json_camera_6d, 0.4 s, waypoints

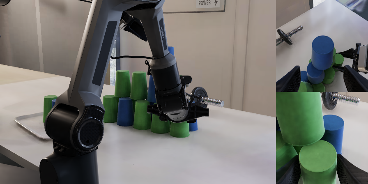R 122 66 918, 21 24 95, 97 5 -23, 49. L 18 -166 929, 74 64 20, 8 20 -98, 59. Camera 321, 0 -98 -21
{"right": {"position": [0.122, 0.066, 0.918], "rotation": [0.099, -0.970, 0.221, 0.973, 0.047, -0.226], "gripper": 0.049}, "left": {"position": [0.018, -0.166, 0.929], "rotation": [0.665, -0.740, -0.100, 0.082, 0.205, -0.975], "gripper": 0.059}}

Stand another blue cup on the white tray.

{"right": {"position": [0.121, 0.066, 0.918], "rotation": [0.098, -0.971, 0.220, 0.973, 0.047, -0.227], "gripper": 0.045}, "left": {"position": [0.042, -0.166, 0.927], "rotation": [0.658, -0.746, -0.100, 0.090, 0.210, -0.974], "gripper": 0.060}}
